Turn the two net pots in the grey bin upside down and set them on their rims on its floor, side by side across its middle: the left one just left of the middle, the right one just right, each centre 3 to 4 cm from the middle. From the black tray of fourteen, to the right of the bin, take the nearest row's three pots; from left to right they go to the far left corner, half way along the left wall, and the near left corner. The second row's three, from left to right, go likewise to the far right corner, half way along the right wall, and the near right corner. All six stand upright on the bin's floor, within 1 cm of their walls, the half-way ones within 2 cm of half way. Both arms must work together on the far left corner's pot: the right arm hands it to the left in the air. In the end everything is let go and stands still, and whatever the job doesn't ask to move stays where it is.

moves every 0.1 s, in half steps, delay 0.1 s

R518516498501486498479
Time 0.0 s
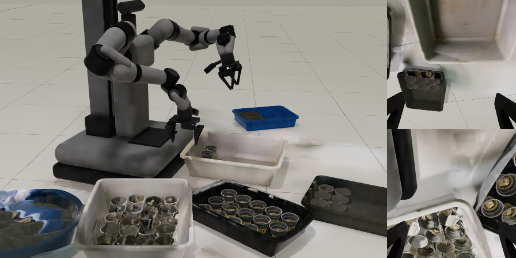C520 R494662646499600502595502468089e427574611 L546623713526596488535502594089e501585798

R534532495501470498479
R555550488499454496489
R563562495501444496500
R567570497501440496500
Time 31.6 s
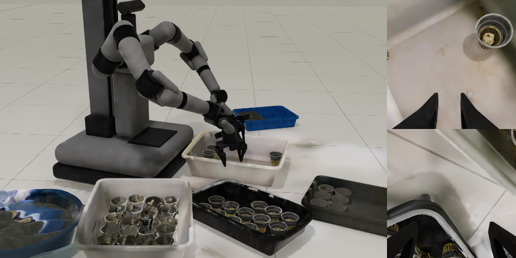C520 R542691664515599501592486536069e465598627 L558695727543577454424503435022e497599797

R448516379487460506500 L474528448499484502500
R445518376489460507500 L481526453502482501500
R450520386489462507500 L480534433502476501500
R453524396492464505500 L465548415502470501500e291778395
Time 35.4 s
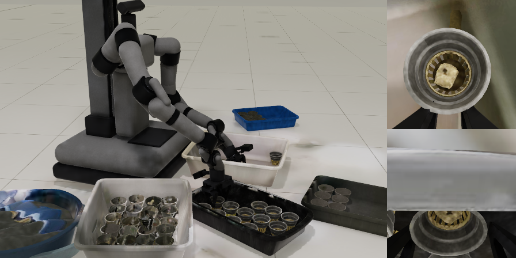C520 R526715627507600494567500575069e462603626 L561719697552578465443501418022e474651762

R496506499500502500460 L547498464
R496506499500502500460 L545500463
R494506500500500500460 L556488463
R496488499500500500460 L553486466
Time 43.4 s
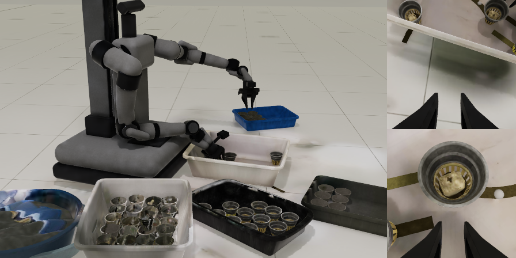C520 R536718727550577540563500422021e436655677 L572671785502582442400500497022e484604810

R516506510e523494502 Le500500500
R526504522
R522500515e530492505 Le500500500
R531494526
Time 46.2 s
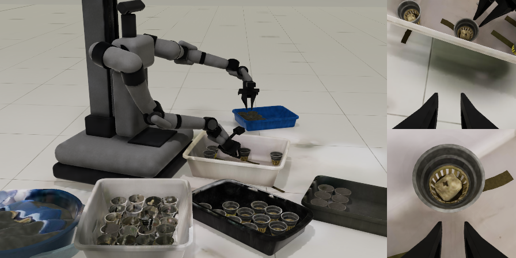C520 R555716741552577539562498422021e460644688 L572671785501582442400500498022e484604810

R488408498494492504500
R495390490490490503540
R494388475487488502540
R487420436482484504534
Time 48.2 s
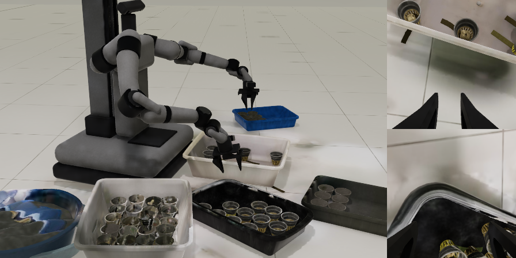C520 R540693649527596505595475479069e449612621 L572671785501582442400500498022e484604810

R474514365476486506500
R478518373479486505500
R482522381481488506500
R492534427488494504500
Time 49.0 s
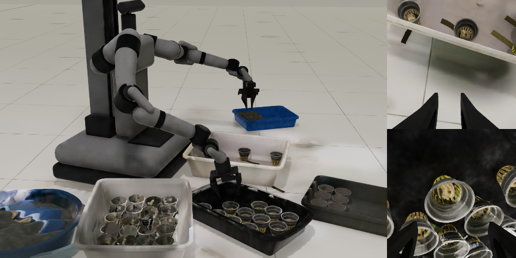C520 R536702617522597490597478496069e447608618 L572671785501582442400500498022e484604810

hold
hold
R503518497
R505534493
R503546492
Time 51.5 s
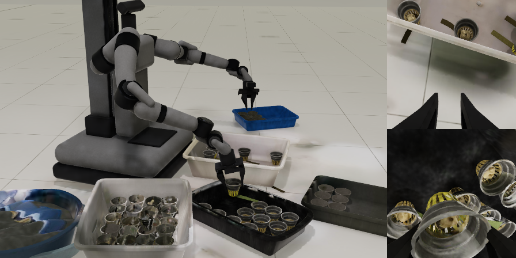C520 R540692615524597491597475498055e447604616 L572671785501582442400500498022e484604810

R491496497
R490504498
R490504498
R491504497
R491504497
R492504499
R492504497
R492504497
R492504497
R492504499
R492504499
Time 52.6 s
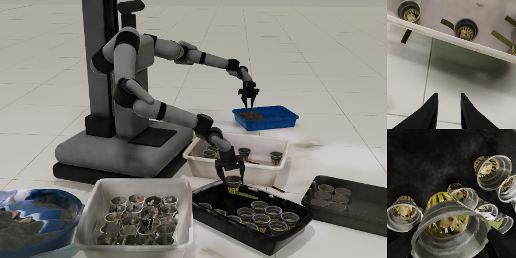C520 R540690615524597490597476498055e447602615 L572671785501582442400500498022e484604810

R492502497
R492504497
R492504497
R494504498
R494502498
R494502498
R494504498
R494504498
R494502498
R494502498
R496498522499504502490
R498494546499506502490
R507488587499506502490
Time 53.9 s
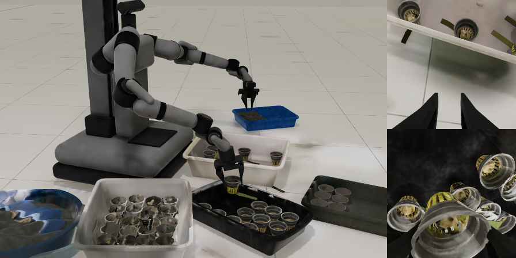C520 R539690615523597489597476496055e447602615 L572671785501582442400500498022e484604810

R515480605497506501490
R521476629498504499490
R523472630496506499490
R520474626496508499490
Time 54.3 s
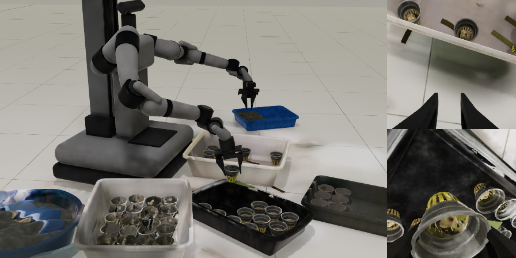C520 R540688636520597485597478490055e452605620 L572671785501582442400500498022e484604810

R521472631498506499490
R522472633498506499490
R523472632496506499490
R521476629496508499490
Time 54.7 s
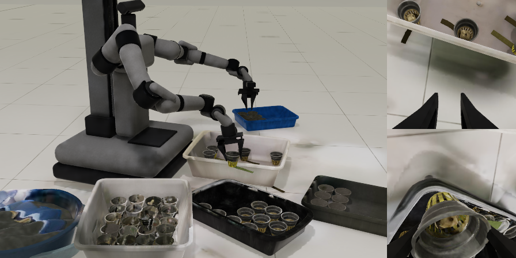C520 R543683661519597482596478485055e464608630 L572671785501582442400500498022e484604810

R520478626496508499490
R519502624496508499490
R518526619496508499490
R510570584497508501490
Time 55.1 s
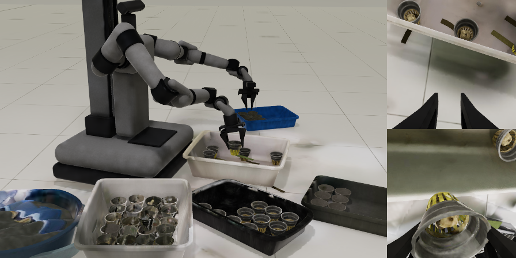C520 R547682684518595477595477479055e477610647 L572671785501582442400500498022e484604810

R499604555499506502490
R495618519
R495614507499504502490
R497586508
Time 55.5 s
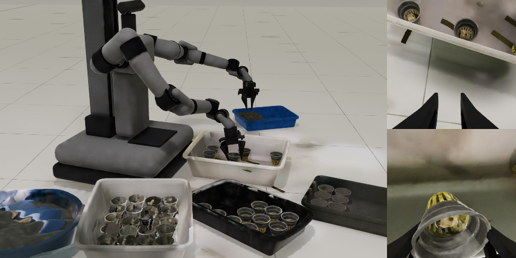C520 R547702691516595474594478475055e478621662 L572671785501582442400500498022e484604810

R498562516
R503544516
R504540508
R502522505
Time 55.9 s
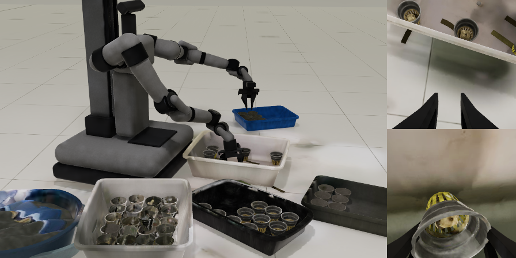C520 R547715692515595474594478475055e476627669 L572671785501582442400500498022e484604810

R499508508
R497504503
R497504501
R497504501
R497504501
R497504501
R497504501
R497504501
R497504501
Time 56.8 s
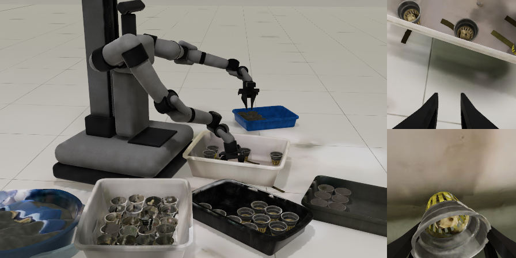C520 R548716693516595474594477475055e476627671 L572671785501582442400500498022e484604810

R497504501
R497502501
hold
R497504501
R497506501
R496506501
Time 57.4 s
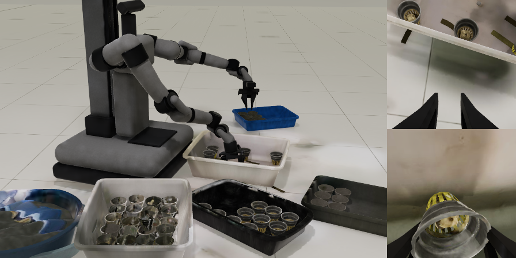C520 R548717693516595474594477475055e476627672 L572671785501582442400500498022e484604810

R496506501
R495504502500502500514
R496504501499502502508
R494504498499502502507
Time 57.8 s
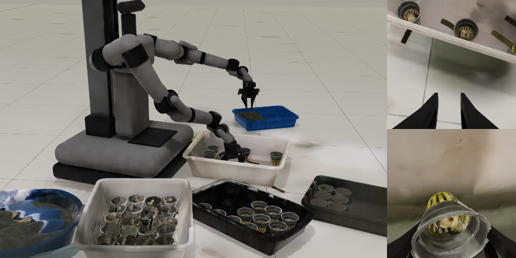C520 R548717693516595474594477475059e476627672 L572671785501582442400500498022e484604810

hold
R502474505
R499456508
R495442519504498501507
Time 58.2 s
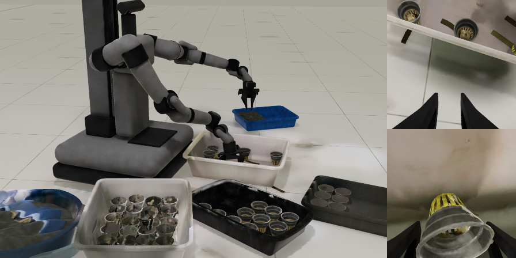C520 R547716695516595474594477474063e476627671 L572671785501582442400500498022e484604810

R491442518504496501507
R482456544515486505500
R474470571526478510500
R467476590534472512500
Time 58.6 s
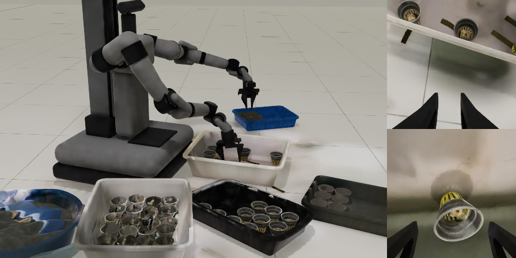C520 R544706704516597484596481479069e476625666 L572671785501582442400500498022e484604810

R462478599536470513500
R463476603538468514500
R463476603538468514500
R461478603538470514500
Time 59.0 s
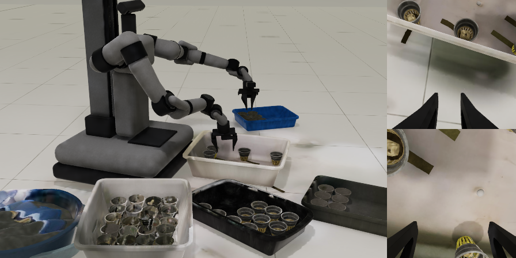C520 R538701725509599512600491499069e474627663 L572671785501582442400500498022e484604810

R460478605537470516500
R462486599533472514500
R470490595530474511500
R479512563519486507500
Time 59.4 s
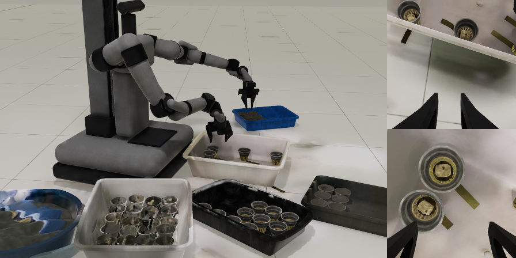C520 R531698745495593536598498519069e473629665 L572671785501582442400500498022e484604810

R488526532507496505500
R497520509
R504502506
R509492503
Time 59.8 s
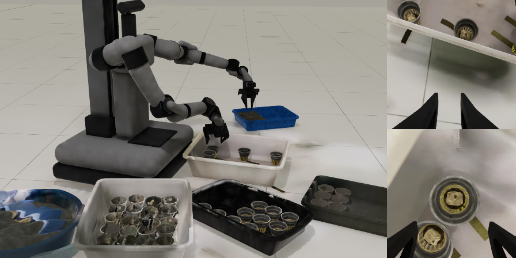C520 R527703752489590541597502523069e472631669 L572671785501582442400500498022e484604810

R510492502
R507494498
R507494498
R507494498
R507496498
R507496498
R506496500
R506496500
R506496500
R505496498
R505498498
R503498499
R503498499
R503498499
hold
R503498499
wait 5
R498514506
R495526513
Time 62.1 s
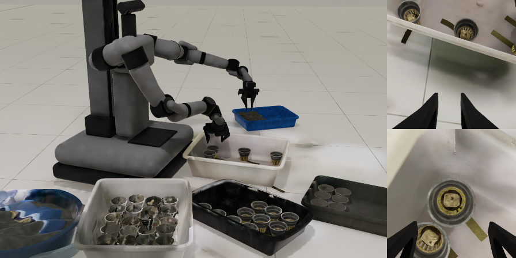C520 R528702752490590541597500523069e472631670 L572671785501582442400500498022e484604810

R491538520
R488540528
R490534526
R494526523
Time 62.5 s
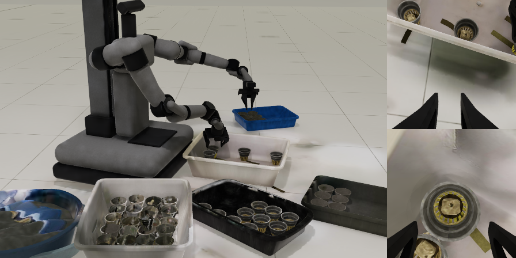C520 R527709754491591541597500523069e472632674 L572671785501582442400500498022e484604810

R496522522
R495520519
R495512515
R496504511
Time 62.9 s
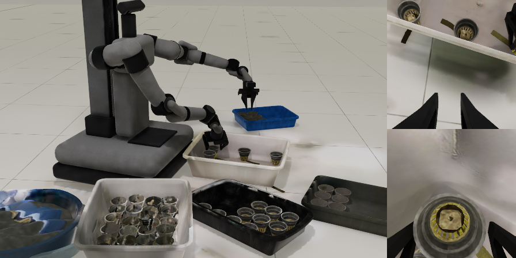C520 R527715757490591541597500523069e472633679 L572671785501582442400500498022e484604810

R497500508500500500460
R498500506500500500460
R498500506502500501460
R496500505502500501460
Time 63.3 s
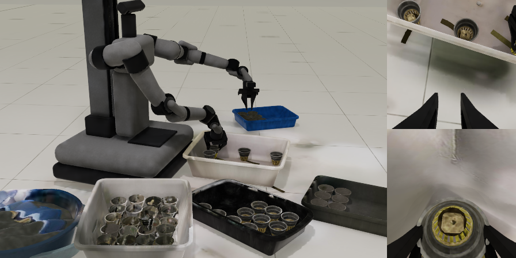C520 R527715758491591541597500523054e472633680 L572671785501582442400500498022e484604810

R496484505500500500460
R496466505
R494438506
R492426499
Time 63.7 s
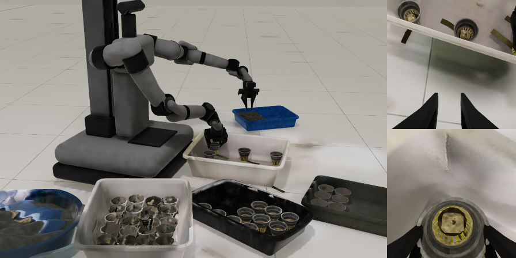C520 R528710759493591542598498522054e472632678 L572671785501582442400500498022e484604810

R493422495
R491420497
R491438497
R490456498
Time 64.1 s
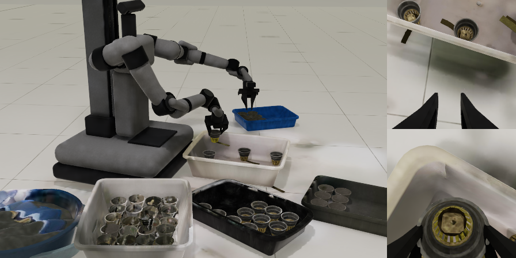C520 R528693759494591542598497521054e474630673 L572671785501582442400500498022e484604810

R487486495
R486500497
R486506497500498506490
R487506500500498506490
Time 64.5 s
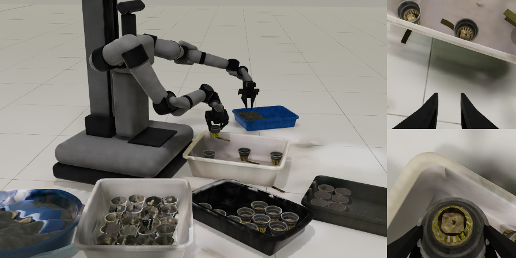C520 R528689759494591542598497522054e475629671 L572671785501582442400500498022e484604810

R489504500
R489502500
R489502500
R489502500
R489504500
R490504498
R489502500
R489504500
R490504498
R489504500
R492494480514504503490 L490500475489504500540
R494486457526508503490 L479500452478508503540
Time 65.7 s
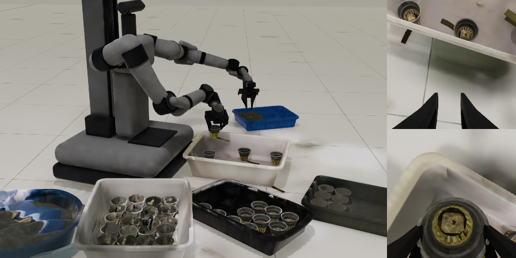C520 R528688759493590543598497522054e473629669 L572671784501581442400500498029e484605810

R500484423538514501490 L462500418461512507532
R495486407544516501490 L450506397452514510512
R492484399550518503490 L442508383445516510505
R493482397552520502490 L439508380443516511500
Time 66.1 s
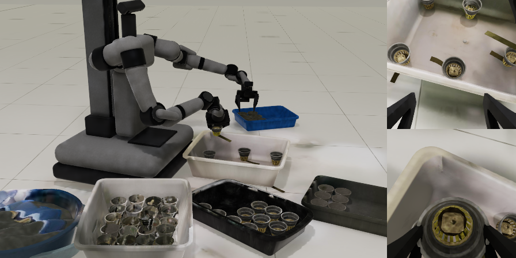C520 R530681745499574567599491511054e462636654 L566670769493563423400497506066e482611808

R491478403552518502490 L444502380441516510500e496556471
R489478407552518502490 L446500378443516509500e500556464
R493474408555518501490 L452494385444514507500
R494472411555518501490 L456488386442514507500
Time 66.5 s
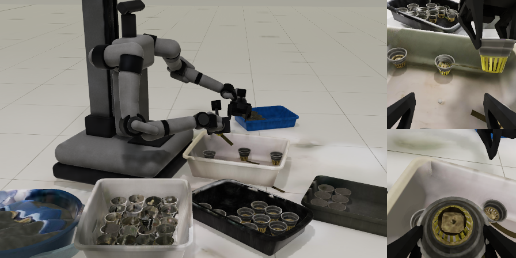C520 R532674724512543589599488493054e444641642 L553672745479528406402493520067e481623802

R492474412555516501490 L451494382442514509500
R491474414555516501490 L449496382443514509500e508560424
R493476414552516502490 L456490393453512506500e510540438
R494474417551514501490 L465484404467508503500
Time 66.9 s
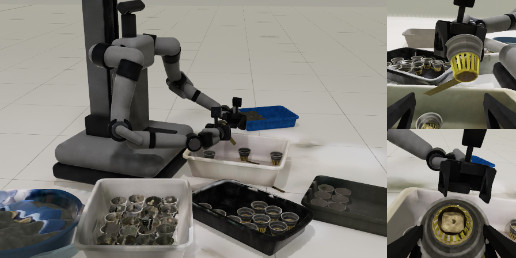C520 R533667707524510596597490477054e434645641 L544671724470493405405497530067e480636790

R497476431543512499490 L481480429481502500500
R498482446537510498490 L487484448494500500500
R497484480522504499490 L491492473e507492505
R496494501509500499490e501498498 L495500492e509490505
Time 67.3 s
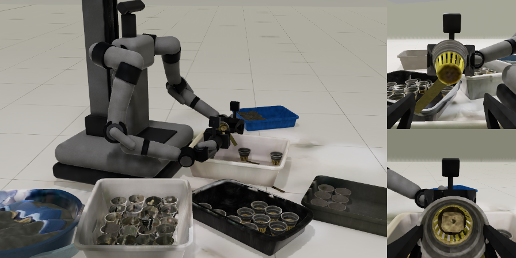C520 R533662691534481592594499465054e429648644 L538667708467477408406500534067e481640784

R497498503 L501504503
R497498503 L505500504
L505498504
L503498503
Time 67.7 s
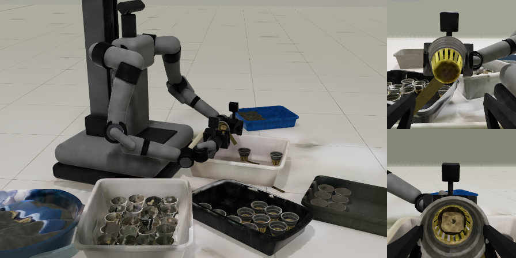C520 R533661691534479592594499465054e430648644 L537668707466478409406499535067e481639784

L504498501
hold
hold
hold
hold
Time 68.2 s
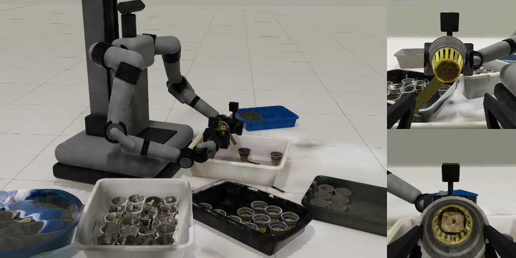C520 R533661691534478592594500465054e429648644 L537668707466478408406499535067e481639785

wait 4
L498492489
L494484476
L486480463
L482484457
L480490456
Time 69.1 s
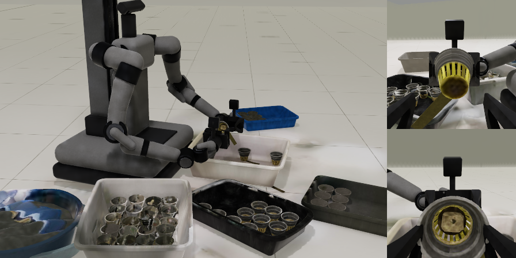C520 R533661691534478592594500465054e429648644 L538663703468477408405501532067e482638785

L481494459e510490502
L481496465e513490500
L486494474
L493496483501502498460
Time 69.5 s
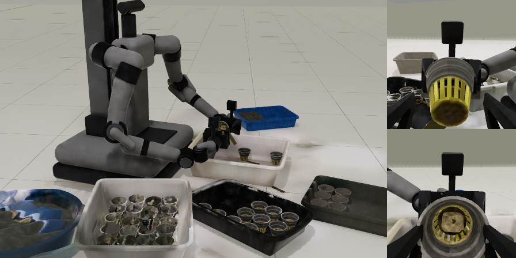C520 R533661691534478592594500465054e429648644 L534662695468477408406499533067e483637785

L494498487501502498460
L492502493500502500460
L495504496500500500461
L495502496500500500461
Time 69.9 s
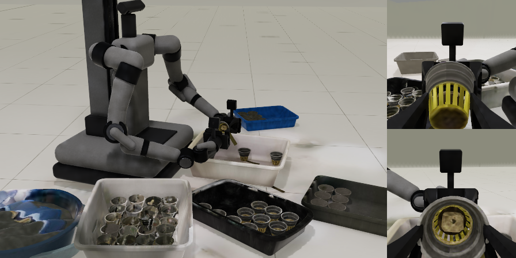C520 R533662691535478591593500464054e429648644 L534661694467478408406500533040e483637785

L495504496502500501461
L495502496
L496502494
L495504496
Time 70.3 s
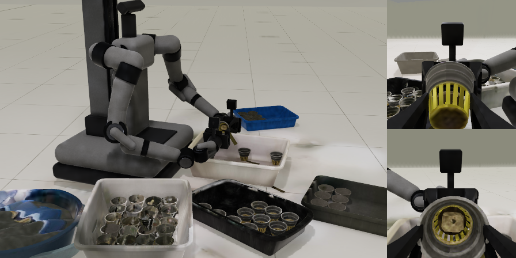C520 R533661690535478591593500464054e430648644 L534661694468478408406500533040e483637786

L495504496
L495504496
L495504496
L495504496
L497504497
L497504497
L497504497
L497504497
L497502497
L497502497
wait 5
R500500500499500502514
R500500500499500502514
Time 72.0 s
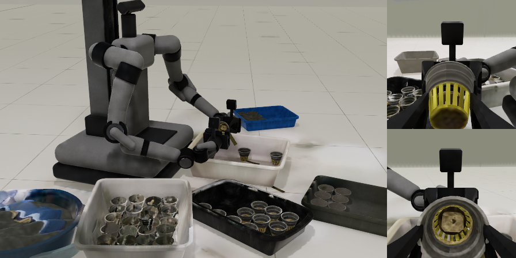C520 R533662690534478591594500465054e430648644 L534661694468479408406500533040e483637786

R500498500500500500513
R505500493 L502498505
R499504474 L511498523506502494490
R494508457 L518500538512504490490
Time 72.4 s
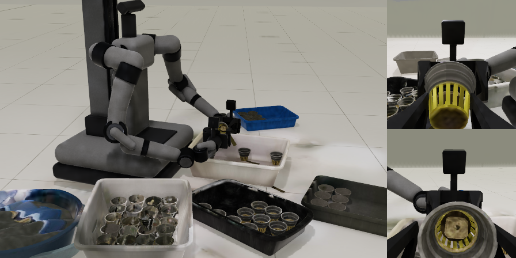C520 R532661692532478592594500467067e429648644 L533662693467479408406500534040e483636786

R491514442497504501500 L523510547531508479490
R490518435495504502500 L534514548546510468490
R491524431477500504500 L540514548550512463490
R498528425462498505500 L540514548550512463490
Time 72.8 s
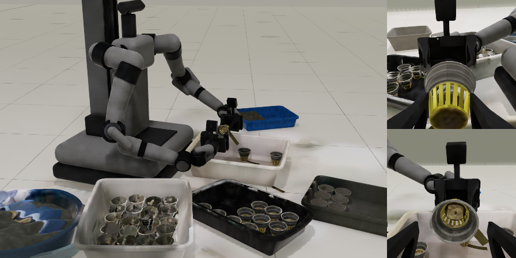C520 R529664684531481593595500468067e428646640 L536666700460505409409505540040e487629791

R503532416448496509500 L536518547552510463490
R506528413442496509500 L534518546552512463490
R507528411440494508500 L534516546552512463490
R507528409440494508500 L530520545551512465490
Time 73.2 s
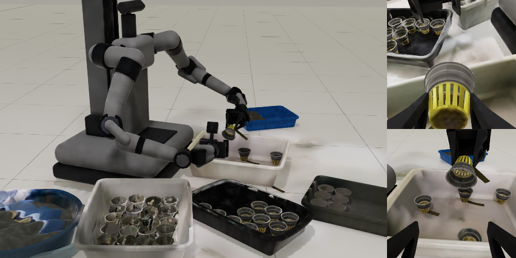C520 R527672670525516595597496475067e428637630 L543671709460547422414511550040e493617796

R507528409440496508500 L530520545551512465490
R507526411438494507500 L532518546551512465490
R506526413440494508500 L532516546551512465490
R507524415440494506500 L532516546549512465490
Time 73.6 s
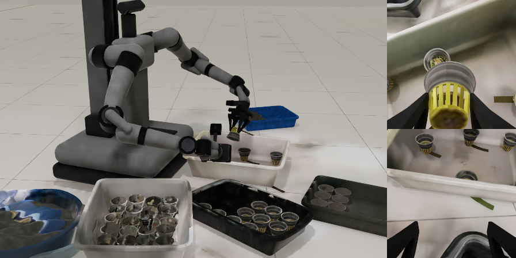C520 R527679654517556581598494484067e431627621 L548677718470581449422510562040e496608798

R506526413440494506500 L533514544549512465490
R508524414440492506500 L532512541551512465490
R508522414440492506500 L528520540550512469490
R507522415442492507500e524460487 L528530536545510470490
